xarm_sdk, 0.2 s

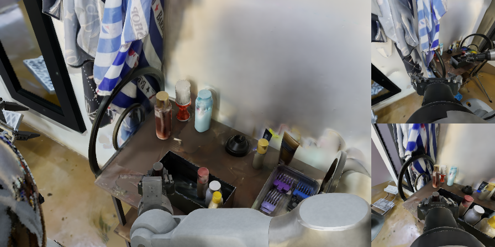R 431 157 108, 69 53 -50, 61 -79 0, 30. L 300 458 233, 75 -31 -59, -39 -92 -3, 102. Camera 17 -229 947, 54 38 -75, 58 -82 0
right.set_servo_cartesian([430.7, 157.5, 107.6, -180.0, -60.0, 37.4])
right.set_gripper_position(246)
left.set_servo_cartesian([299.9, 458.2, 233.1, -177.5, -54.0, -25.3])
left.set_gripper_position(850)

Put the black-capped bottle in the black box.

right.set_servo_cartesian([431.0, 157.2, 108.2, -179.9, -60.0, 37.3])
right.set_gripper_position(360)
